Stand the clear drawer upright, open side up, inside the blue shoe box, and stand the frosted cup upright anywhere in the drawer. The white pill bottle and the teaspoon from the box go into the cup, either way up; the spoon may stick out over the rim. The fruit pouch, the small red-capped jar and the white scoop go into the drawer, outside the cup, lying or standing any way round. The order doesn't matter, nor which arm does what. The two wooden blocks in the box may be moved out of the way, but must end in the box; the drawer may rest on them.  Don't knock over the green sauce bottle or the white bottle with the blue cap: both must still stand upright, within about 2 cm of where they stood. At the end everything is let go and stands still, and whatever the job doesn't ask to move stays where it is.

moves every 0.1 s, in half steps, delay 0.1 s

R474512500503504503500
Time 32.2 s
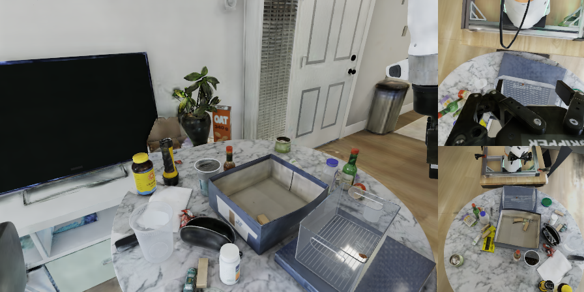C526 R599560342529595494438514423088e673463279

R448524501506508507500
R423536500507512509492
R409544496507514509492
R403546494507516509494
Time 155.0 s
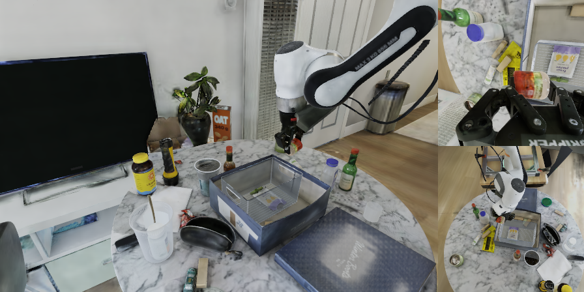C526 R556593430521595523422530445052e630472356

R427528523495506491490
R438528521495506491490
R448526518494506493490
R457524517496504494490
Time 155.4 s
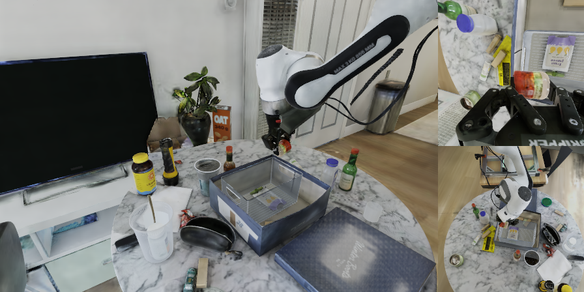C526 R548595431525594522422533446052e624478361

R464522516496504494490
R466520515496504494490
R470518512496504494490
R468518511496502494490
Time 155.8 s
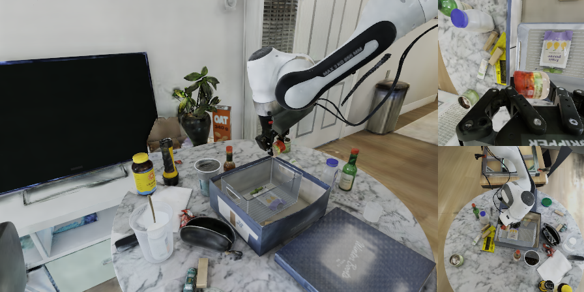C526 R544596432526594521422533448052e621482363

R470520510496502494490
R476520508496502494490
R482518508496502494490
R488518508496502494490
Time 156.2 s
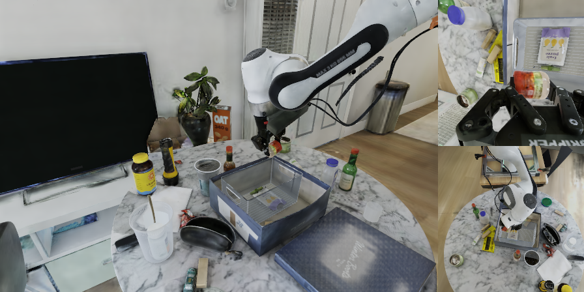C526 R541596433527594521422534448052e618484364

R491516507495502496490
R491516505
R491514505
R490514503
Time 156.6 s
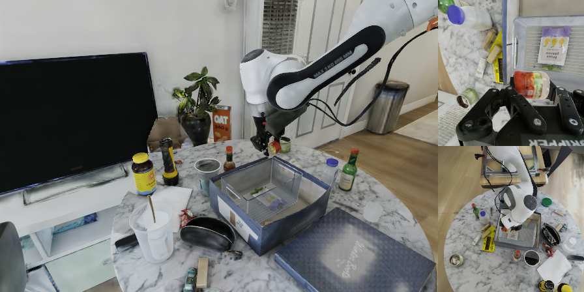C526 R541597433528594521422535448052e617485365

R490510503
R495504502
hold
R502496501
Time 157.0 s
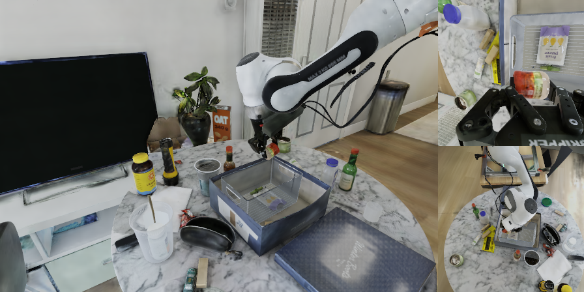C526 R539599433529594519422535448052e616488366

R503494499
R503496497
R502498494
R502498494
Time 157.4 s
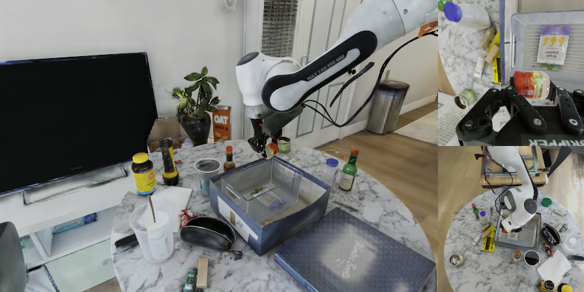C526 R539599434529594519422535448052e616488366

R502498494
R504498495
R504498495
R503498497
R503498497
R503498497
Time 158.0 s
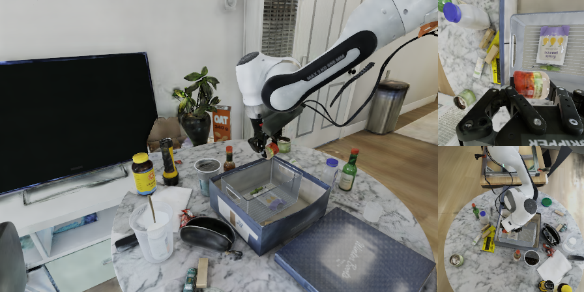C526 R539599434529594519422534448052e615488366

R503498497
R504524500
R504552500
R503580499
R495600502
R487594506
R482598508506500502490
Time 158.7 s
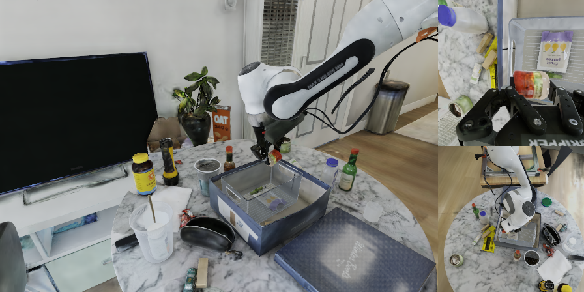C526 R542607432530594516423534447052e615490367

R480594512507500503490
R478588513507500503490
R477580515507500505490
R476570516507500505490
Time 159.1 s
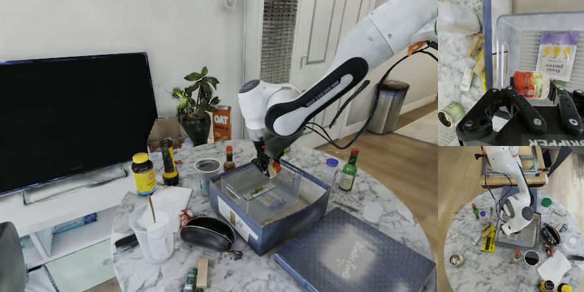C526 R543619431531594516423535446052e613495370

R475560520509502506490
R475548520509502506490
R476544518507502505490
R476540516507500503490
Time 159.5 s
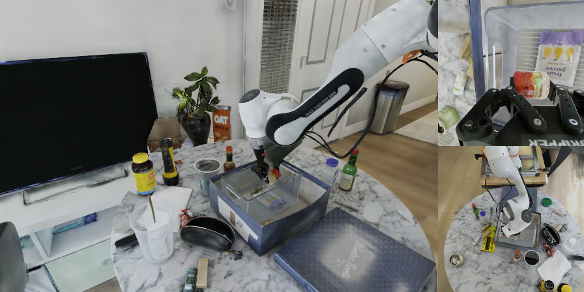C526 R543625431531594516423534447052e612499371

R476540516507500503490
R476540516507500503490
R474540516507500505490
R476538516507500505490
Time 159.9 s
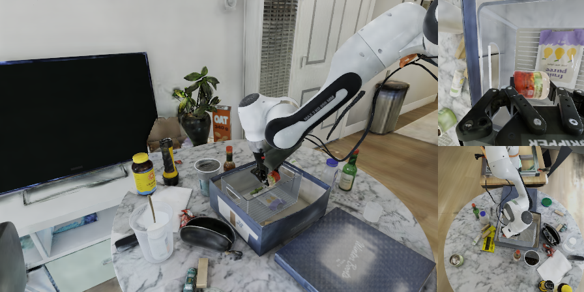C526 R542628431531594516423535446052e611501372

R476532516507500505490
R478528517507502505490
R476524516509502504514
R477522515509500504513
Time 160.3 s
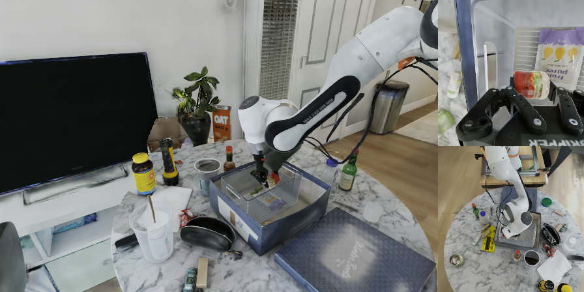C526 R542630432531594516423534446052e610502372

R477520515507500503513
R478520513507500505507
R483520510505500504500
R488518508
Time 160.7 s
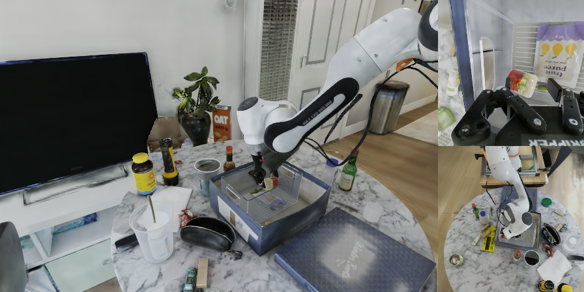C526 R541631433530594518423535447065e610503372

R494510504
R497502503
hold
R500494500
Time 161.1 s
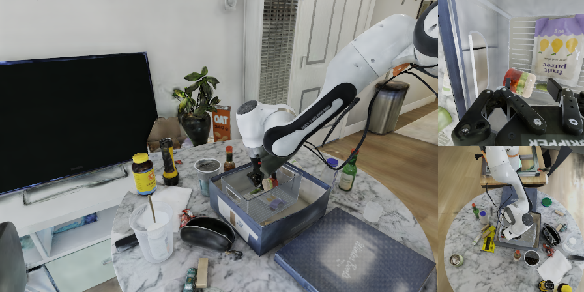C526 R539633433529594519422535448065e609505373

R501496498
R503496497
R503498497
R503498497
R503498497
R503498497
R503498497
R503498497
R503498497
R503498497
R503498497
R503498497
R503496497
R503496497
R503496499
R503496499
R503496499
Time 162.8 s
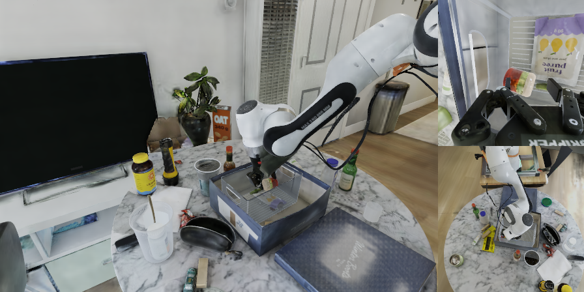C526 R539633433529594519422535448065e609505373

hold
hold
hold
R502472501
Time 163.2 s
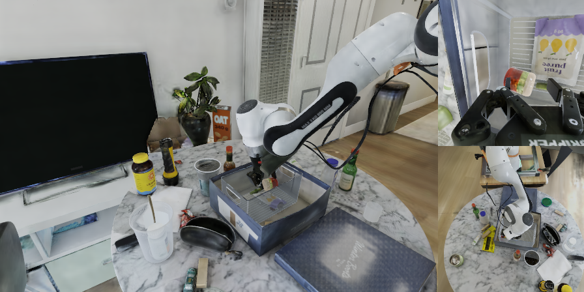C526 R539632433529594520422535447065e609504373

R502444501
R503398499
R504362495
R509340488496506500500
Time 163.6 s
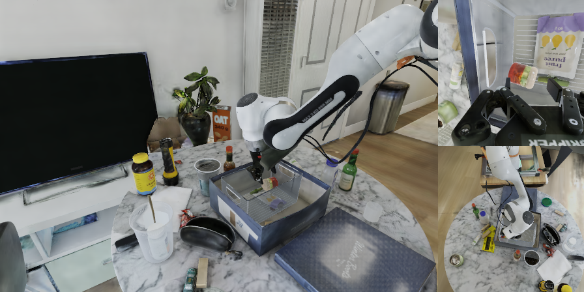C526 R539625435528594521422535448065e610500371

R515334484495510502500
R541370471496516505500
R565410461495520507500
R585444454494524509500
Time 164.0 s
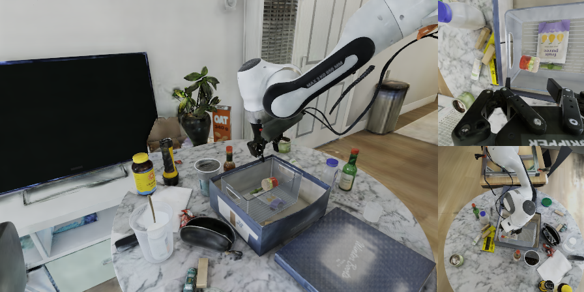C526 R540601434527594519419533452065e615488365

R569470461495520507500
R567486460496520509500
R567496455497522512500
R573500451499526514500
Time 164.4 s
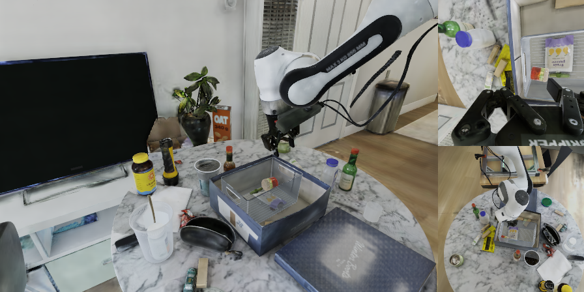C526 R552596430527595514414531459065e623478360

R561498460499522513500
R563496460499522513500
R564498457500524515500
R571502455500526515500e529450436
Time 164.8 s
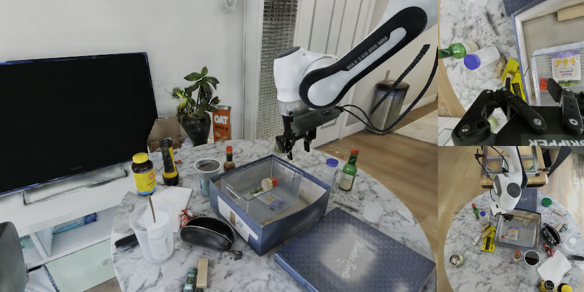C526 R563598424524596510409526468065e629472355

R558500463501522513500
R560498463502522512500
R562498462502522512500
R571500461501526513500
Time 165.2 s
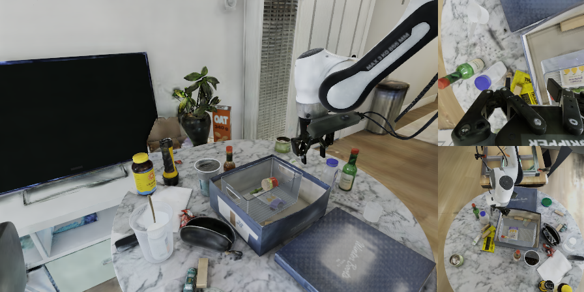C526 R574599418521598506405522478065e632466348

R557498471502520512500
R560498472504520512500
R562498469503520514500
R570500465503522514500
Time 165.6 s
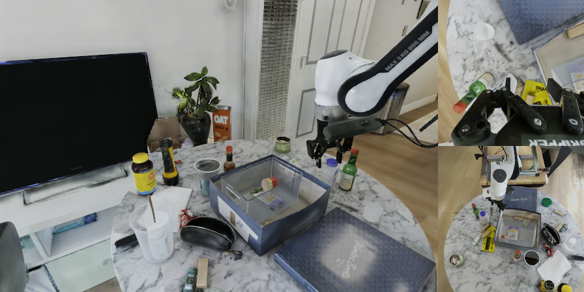C526 R585601413517598504402517490065e635462341

R555496474502516512500
R559496476503516510500
R560498474502518512500
R567500471503520514500
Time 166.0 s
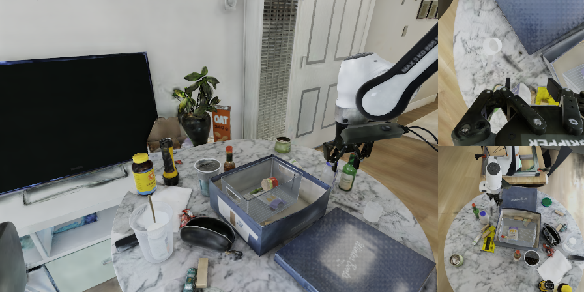C526 R596603408513599501401513501065e636459333

R556498479505516510500
R557498480505516510500
R553496480505516510500
R552498482503514510500
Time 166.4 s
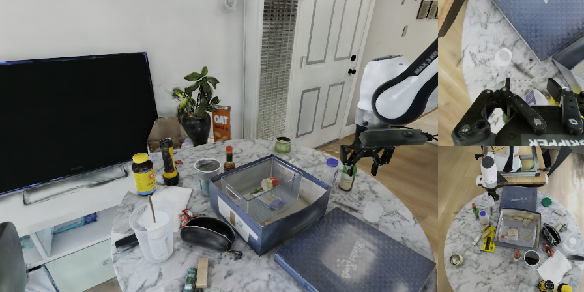C526 R606604402508600499401508512065e636457327

R548496487503512508500
R535496492504508506500
R525494497504506506500
R517494500504506506500
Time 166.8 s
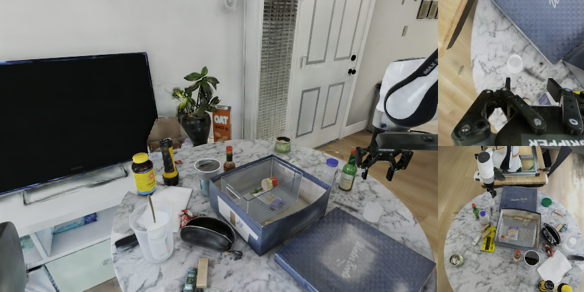C526 R615605398505600499402505519065e636456322

R514494503504504506500
R510494506504502506500
R508496507502502505500
R506496507502502505500
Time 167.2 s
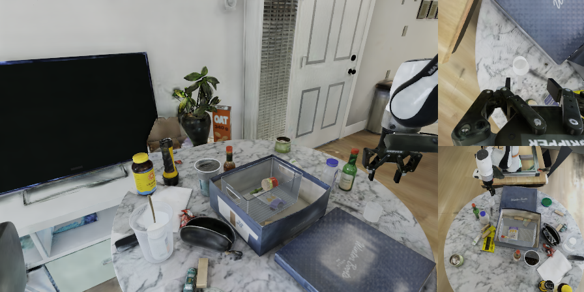C526 R619605396503600499403503523065e636455320

R505496509502502505500
R503496510
R497494512
R492494514
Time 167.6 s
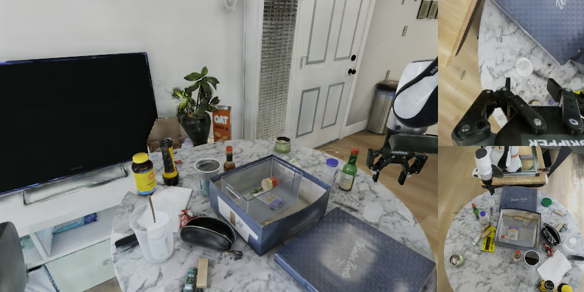C526 R621606395502600498403502525065e636455319

R490492515
R487492516
R487494516
R488494515
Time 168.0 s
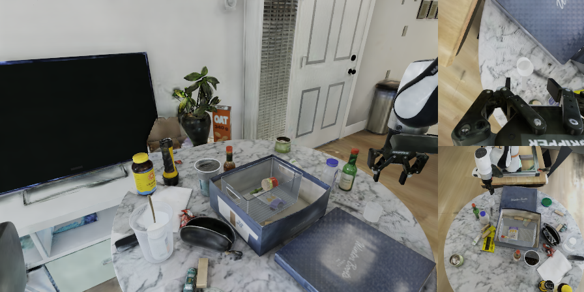C526 R621606396502600499403502525065e636455318

R489496511
R490496509
R493498506
R495500502
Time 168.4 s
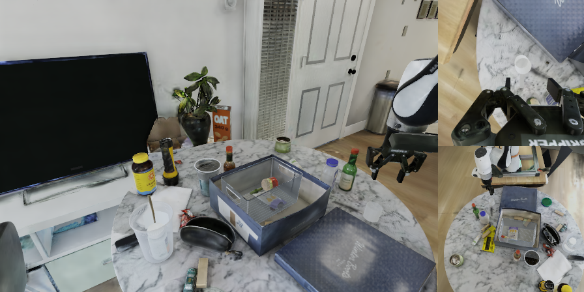C526 R620605397501600500403501524065e636455318

hold
hold
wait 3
R500524500
R500546500
